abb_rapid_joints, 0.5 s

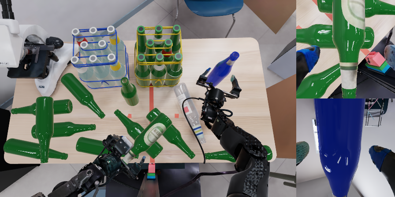R joints 40 31 -81 43 -80 28 -38, 442 -290 135, 90 -37 -24, 38 92 -2, 92. L joints 19 -60 40 127 -37 6 26, 150 63 151, 39 -57 -73, -70 -70 17, 92. Camera 155 -4 873, 25 2 -97, -1 -100 -2
T_ROB_R: MoveAbsJ [40.1,31.2,-80.5,42.7,-80.4,28.1,-37.8], vmax, fine, tool0;
T_ROB_R: g_MoveTo 92.4;
T_ROB_L: MoveAbsJ [18.9,-59.5,39.6,126.7,-37.3,6.4,25.6], vmax, fine, tool0;
T_ROB_L: g_MoveTo 91.5;

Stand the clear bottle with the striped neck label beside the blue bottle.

T_ROB_R: MoveAbsJ [35.2,47.7,-80.1,70.6,-77.5,30.5,-34.8], vmax, fine, tool0;
T_ROB_R: g_MoveTo 92.8;
T_ROB_L: g_MoveTo 92.8;
